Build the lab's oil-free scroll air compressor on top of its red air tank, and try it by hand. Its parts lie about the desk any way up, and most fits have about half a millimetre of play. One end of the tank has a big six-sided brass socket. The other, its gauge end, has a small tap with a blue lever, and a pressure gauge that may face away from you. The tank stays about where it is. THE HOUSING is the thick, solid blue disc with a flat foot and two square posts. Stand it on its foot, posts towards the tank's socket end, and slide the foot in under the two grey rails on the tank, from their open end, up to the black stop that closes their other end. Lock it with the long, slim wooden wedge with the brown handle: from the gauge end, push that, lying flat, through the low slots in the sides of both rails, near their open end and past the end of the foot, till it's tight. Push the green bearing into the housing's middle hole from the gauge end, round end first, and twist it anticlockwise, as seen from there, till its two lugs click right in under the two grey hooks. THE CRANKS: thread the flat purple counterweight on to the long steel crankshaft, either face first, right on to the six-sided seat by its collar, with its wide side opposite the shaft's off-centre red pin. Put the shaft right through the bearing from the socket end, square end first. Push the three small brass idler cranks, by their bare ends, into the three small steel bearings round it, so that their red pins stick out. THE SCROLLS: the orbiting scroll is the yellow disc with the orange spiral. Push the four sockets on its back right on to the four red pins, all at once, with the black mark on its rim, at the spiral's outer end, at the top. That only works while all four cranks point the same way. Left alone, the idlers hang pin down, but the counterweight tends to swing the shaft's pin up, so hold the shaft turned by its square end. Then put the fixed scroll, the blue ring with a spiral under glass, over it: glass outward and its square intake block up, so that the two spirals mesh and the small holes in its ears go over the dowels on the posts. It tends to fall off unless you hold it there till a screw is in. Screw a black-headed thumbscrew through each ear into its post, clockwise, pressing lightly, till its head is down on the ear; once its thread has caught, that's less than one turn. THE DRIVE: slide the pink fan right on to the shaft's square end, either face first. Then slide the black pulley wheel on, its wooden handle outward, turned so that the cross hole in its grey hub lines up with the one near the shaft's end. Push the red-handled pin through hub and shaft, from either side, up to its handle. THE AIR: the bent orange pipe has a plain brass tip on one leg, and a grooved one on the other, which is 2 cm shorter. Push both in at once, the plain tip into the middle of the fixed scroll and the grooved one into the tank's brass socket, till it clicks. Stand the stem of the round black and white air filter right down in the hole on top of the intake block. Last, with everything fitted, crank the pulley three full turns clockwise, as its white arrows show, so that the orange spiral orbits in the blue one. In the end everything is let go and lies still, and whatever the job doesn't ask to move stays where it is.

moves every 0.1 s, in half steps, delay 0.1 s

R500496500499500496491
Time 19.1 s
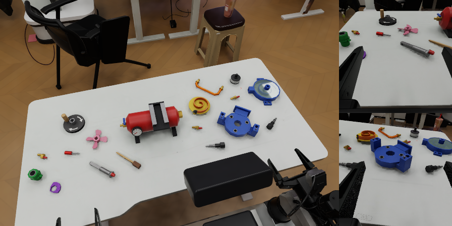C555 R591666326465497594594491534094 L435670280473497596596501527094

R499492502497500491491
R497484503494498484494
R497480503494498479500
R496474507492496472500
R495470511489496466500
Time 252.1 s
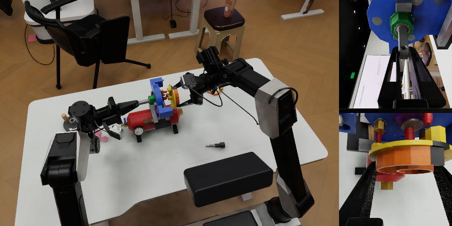C555 R503660378421561498473468591065 L470658370590498544501600501011

R497500497
R497502497
R497502497
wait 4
R498502499
R494502498
R492502498
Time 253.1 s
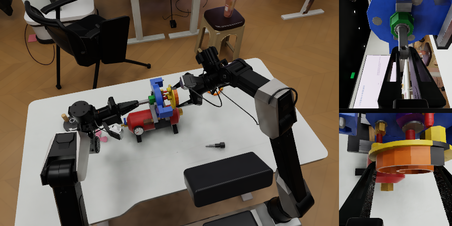C555 R503660378421561498473468591065 L470658370590498544501600501011

R492502500
R490500497
R485500495
R481500492
R478498489
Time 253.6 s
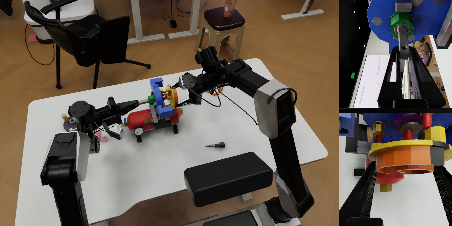C555 R502660378421562500474467591065 L470658370590498543501600501011

R500500500500500500490
R500500500
hold
hold
hold
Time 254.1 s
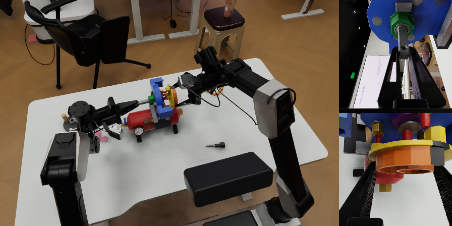C555 R502661379422562500474468591065 L470658370590498543501600501011

hold
R500500500
R504500501
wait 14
R500502500
R501502496500498500490
R502500492499496502490
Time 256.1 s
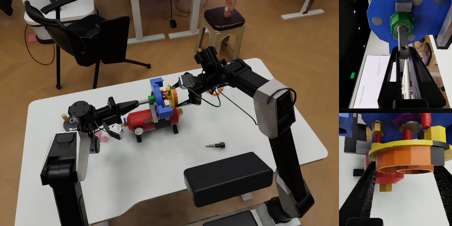C555 R502661378421562499473467591065 L470658370590498544501600501011

R502500494
hold
hold
hold
hold
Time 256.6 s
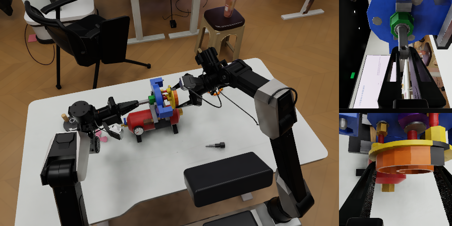C555 R503661377421561498473468591065 L470658370590498544501600501011

hold
hold
hold
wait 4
R499498502
R498498501
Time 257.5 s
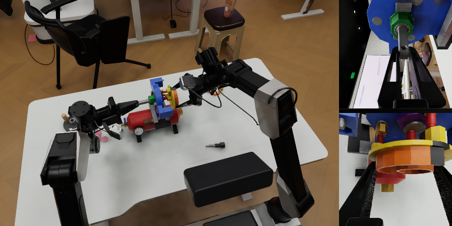C555 R502661378421561498473467590065 L470658370590498544501600501011

hold
hold
R498500499
R496500499
R496502499
